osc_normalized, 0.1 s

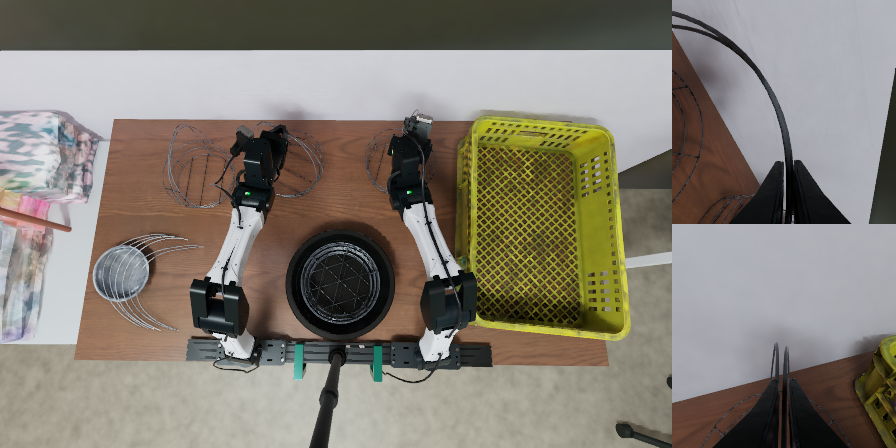R 599 -197 264, 91 -28 -31, -29 -96 3, 7. L 588 159 265, 92 -15 -36, 33 -23 92, 7. Camera 149 -1 1102, 22 1 -98, 2 -100 -1

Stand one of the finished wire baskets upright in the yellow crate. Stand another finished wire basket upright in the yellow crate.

[-0.019, 0.003, 0.052, -0.010, 0.052, 0.008, 1.00, -0.013, 0.004, 0.052, 0.000, 0.000, 0.000, 1.00]
